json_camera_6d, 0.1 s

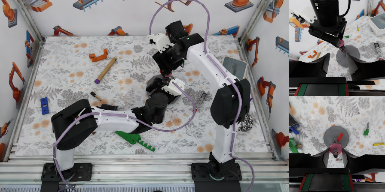R 98 -117 968, -36 14 92, 69 -63 36, 46. L 77 -54 913, 29 -79 54, 86 46 21, 59. Camera 948, 1 -50 -87
{"right": {"position": [0.098, -0.117, 0.968], "rotation": [-0.634, -0.763, -0.127, 0.686, -0.631, 0.362], "gripper": 0.046}, "left": {"position": [0.077, -0.054, 0.913], "rotation": [0.416, -0.407, -0.813, 0.863, 0.458, 0.212], "gripper": 0.059}}

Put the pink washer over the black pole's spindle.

{"right": {"position": [0.096, -0.113, 0.975], "rotation": [-0.633, -0.764, -0.125, 0.685, -0.628, 0.371], "gripper": 0.000}, "left": {"position": [0.077, -0.054, 0.913], "rotation": [0.415, -0.407, -0.814, 0.864, 0.457, 0.211], "gripper": 0.060}}
